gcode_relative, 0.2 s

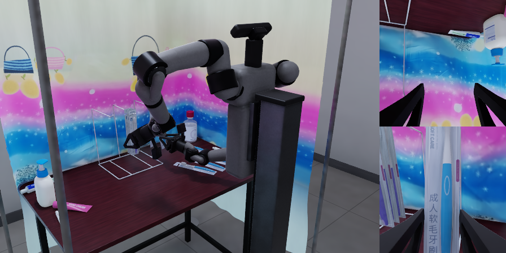R 490 30 156, 95 26 19, 27 -96 -3, 39. L 353 298 242, 75 35 -57, -42 91 0, 55. Camera -844 991 811, 72 -61 -34, -65 -76 0

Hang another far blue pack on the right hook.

T1 G91 G1 X7.8 Y1.3 Z-2.5 A0.6 B-1.7 C0.2 S55.8
T2 G91 G1 X0.0 Y0.0 Z0.0 A0.0 B0.0 C0.0 S56.1
